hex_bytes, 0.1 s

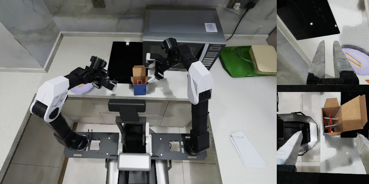R 52 653 488, -66 75 7, 10 -1 100, 97. L -204 712 492, 17 84 51, -52 52 -68, 16. Camera 888, -2 87 49, 100 2 0

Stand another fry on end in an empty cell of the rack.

80080080080080080007E77584882F7FD854732D75
